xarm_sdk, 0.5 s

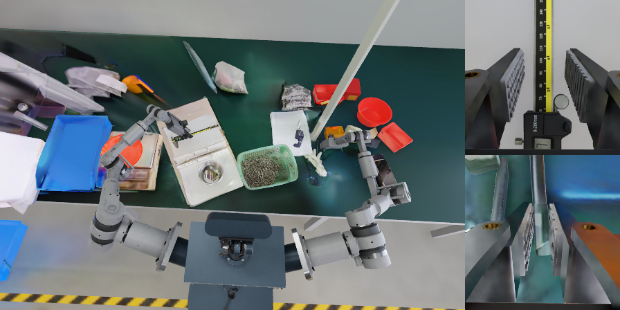R 609 -491 23, 35 2 -94, 5 -100 0, 12. L 630 286 66, 19 -38 -91, -89 -45 0, 31. Camera -131 14 1319, 45 1 -89, 5 -100 1
right.set_servo_cartesian([609.4, -490.7, 22.5, -179.9, -20.4, 3.0])
right.set_gripper_position(123)
left.set_servo_cartesian([629.7, 285.7, 66.2, 179.8, -25.1, -62.9])
left.set_gripper_position(330)

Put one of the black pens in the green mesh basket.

right.set_servo_cartesian([553.1, -470.1, 92.7, -179.7, -20.6, 3.1])
right.set_gripper_position(0)
left.set_servo_cartesian([616.5, 310.9, 120.2, 179.6, -24.8, -62.8])
left.set_gripper_position(574)
